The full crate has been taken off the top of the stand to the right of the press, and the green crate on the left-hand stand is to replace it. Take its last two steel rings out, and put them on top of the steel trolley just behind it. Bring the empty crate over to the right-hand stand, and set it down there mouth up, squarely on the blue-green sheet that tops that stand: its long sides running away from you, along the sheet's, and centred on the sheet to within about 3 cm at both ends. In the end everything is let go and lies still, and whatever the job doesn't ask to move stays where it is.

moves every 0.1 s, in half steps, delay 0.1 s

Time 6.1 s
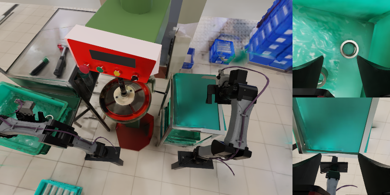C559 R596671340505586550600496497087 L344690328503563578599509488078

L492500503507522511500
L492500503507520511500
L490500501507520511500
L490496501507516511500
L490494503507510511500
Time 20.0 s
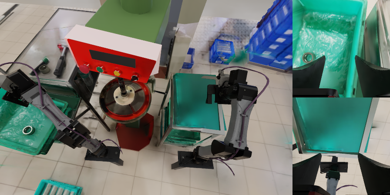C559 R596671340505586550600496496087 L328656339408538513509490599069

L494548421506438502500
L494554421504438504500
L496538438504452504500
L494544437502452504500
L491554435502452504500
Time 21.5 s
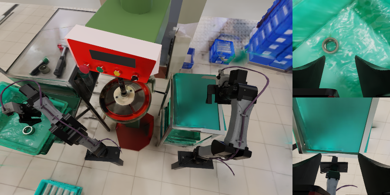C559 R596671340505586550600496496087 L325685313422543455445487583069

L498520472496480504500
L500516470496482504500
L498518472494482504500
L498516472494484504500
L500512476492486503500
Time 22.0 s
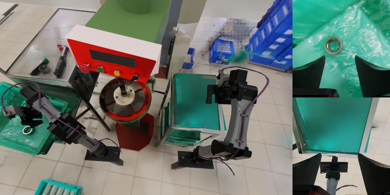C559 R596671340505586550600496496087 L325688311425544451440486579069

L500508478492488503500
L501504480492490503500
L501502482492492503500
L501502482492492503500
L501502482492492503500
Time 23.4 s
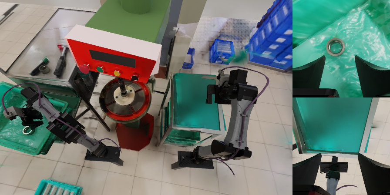C559 R596671340505586550600496496087 L325689309427542447437486576069

L501502492
L500500494
L500500494
L500500494
L500500494
L500500494
L500500496
hold
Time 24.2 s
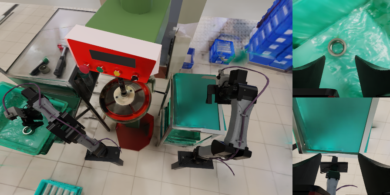C559 R596671340505586550600496496087 L326689308427541445436488576070

hold
hold
hold
L487518489502500500507
L476538476502502498507
L474554468498504494506
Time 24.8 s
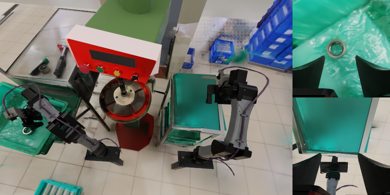C559 R596671340505586550600496496087 L324691307427540445435485575074

L476558470497508490500
L481548483497510490500
L487542489497510488500
L494528500499510490500
L500524504499510490500
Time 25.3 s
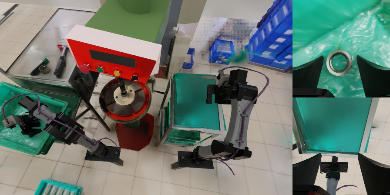C559 R596671340505586550600496496087 L318698301427538444435484574078

L504524506499510488460
L506524506499510488460
L505526508499510486460
L505524508499508486460
L505524508501508488460
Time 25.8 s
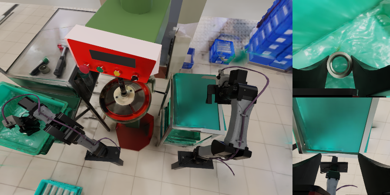C559 R596671340505586550600496496087 L317698300426537444435484574049

L505524508501508488460
L505504508501508488490
L508484507499508488490
L503446508499522492490
L497410512500538500490
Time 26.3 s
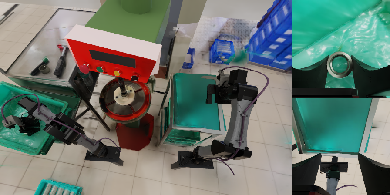C559 R596671340505586550600496496087 L319698300427539443435488575049

L495378514502550504490
L501354510500554506490
L503356512498558506490
L497356520497562508490
L498354524497564508490
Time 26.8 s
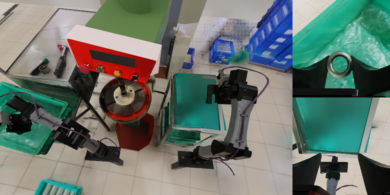C559 R596671340505586550600496496087 L317681300416539462455488588049

L502350526499566510490
L509352537499568512490
L517356545501568514490
L529364566501570514490
L538372581501570516490
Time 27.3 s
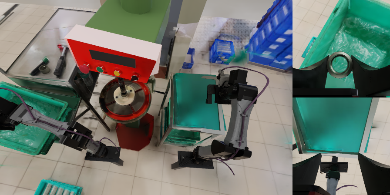C559 R596671340505586550600496496087 L316659304408539494488489599049

L548392592503564516490
L553414600503556516490
L561428603503552514490
L565432601503546514490
L566428593505542516490
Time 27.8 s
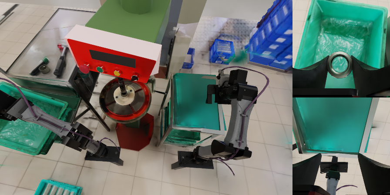C559 R596671340505586550600496496087 L321651320409538518515489598049

L568428591505540516490
L555432566505530516490
L558434564507530515490
L559436568507532515490
L566432581507534515490
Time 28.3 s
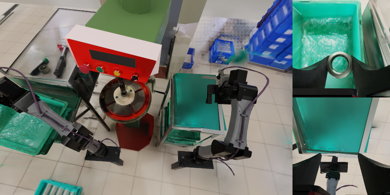C559 R596671340505586550600496496087 L330649337414537535534491594049

L556436562507530515490
L554438562507528515490
L555444568505530512490
L562442583505534512490
L548450564505528510490
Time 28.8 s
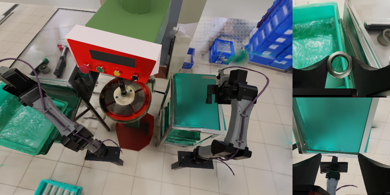C559 R596671340505586550600496496087 L338644350418533547547491588049

L545462565503528508490
L549464572503530508490
L558460584503534508490
L548460564503528508490
L548460564505528508490
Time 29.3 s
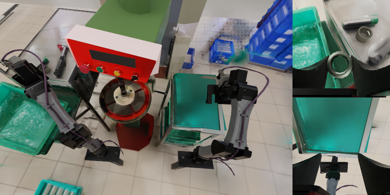C559 R596671340505586550600496496087 L347642365426532559561493579049

L551458570505530508490
L560456584505536508490
L551462566504530506490
L551466566504530506490
L555462570505532508490
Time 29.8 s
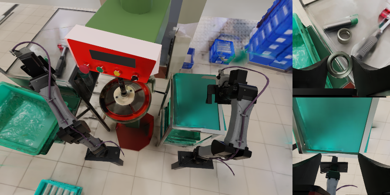C559 R596671340505586550600496496087 L353640378434532568570495571049

L564458585505536508490
L554464564506530506490
L554470564506530506490
L559472568506532506490
L566472581506536506490
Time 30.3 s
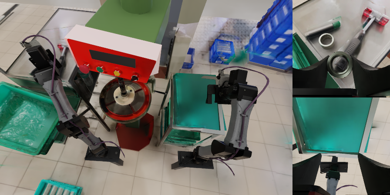C559 R596671340505586550600496496087 L361639391443531576579496561049

L556476560506530506490
L556480558506528506490
L562478563508530507490
L569478575510534507490
L556478558510528505490
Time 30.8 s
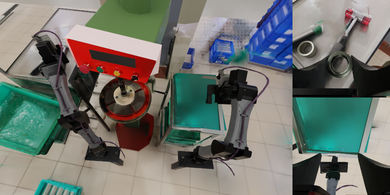C559 R596671340505586550600496496087 L369641403452531582586497551049

L551478550510526505490
L547474545512524507490
L551470546512524507490
L549476542508524505490
L543478537508522505490
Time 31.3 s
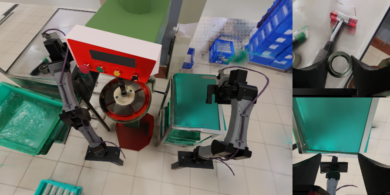C559 R596671340505586550600496496087 L375643412459529586590498543049

L540476529508520505490
L540472525508520505490
L537468521510518505490
L533466516510516505490
L529466512510514503490
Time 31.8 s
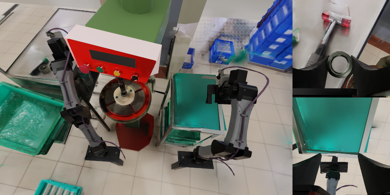C559 R596671340505586550600496496087 L377645417463530588592498539049

L525474510508512503490
L521478510506512502490
L520484507504510502490
L518486507504510502490
L520484507504510502490
L520484507504510502490
L520484507504510502490
L520484507504510502490
L518484507504510502490
L518484507504510502490
L516482505504508502490
L516480505506506502490
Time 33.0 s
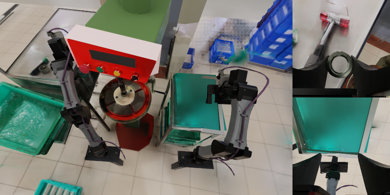C559 R596671340505586550600496496087 L378645417464530588592499538049

L514480503506506502490
L514482503506506500490
L512482501504506500490
L512484501504506500490
L512482501504506500490
L510482501504506500490
L510482501504506502490
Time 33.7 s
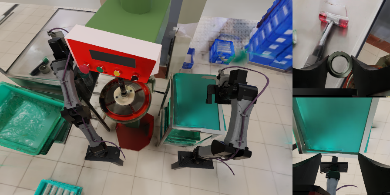C559 R596671340505586550600496496087 L378645418465530589593499537049

L510482501506504502490
L510484501504504502490
L510486501504504500490
L510488499
L510488499
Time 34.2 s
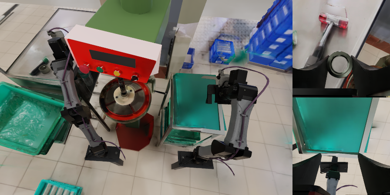C559 R596671340505586550600496496087 L379645418465529589593499537049

L510488499
L510488499
L510488499
L510488499
L510488499
L510488499
L508488499
L504488498
L502488496
L500488496
